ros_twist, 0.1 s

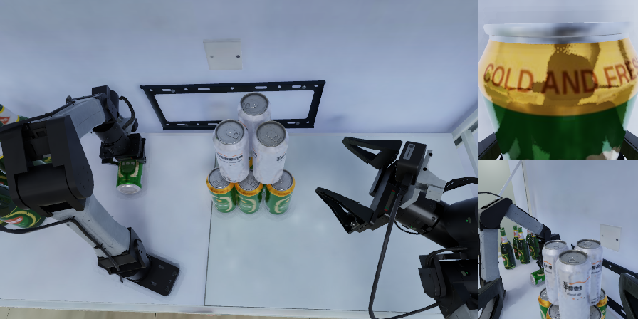R 239 -45 366, 17 98 9, 99 -17 -2, 98. L 246 472 31, 0 0 -100, 45 -89 0, 66. Camera -1 3 787, 42 21 -88, 37 -93 -5

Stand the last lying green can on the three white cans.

right_twist: {linear: {x: 0.000, y: 0.000, z: 0.000}, angular: {x: 0.00, y: 0.00, z: 0.00}}
right_gripper: {position: 0.098}
left_twist: {linear: {x: 0.000, y: 0.000, z: 0.123}, angular: {x: 0.02, y: -0.02, z: 0.00}}
left_gripper: {position: 0.025}
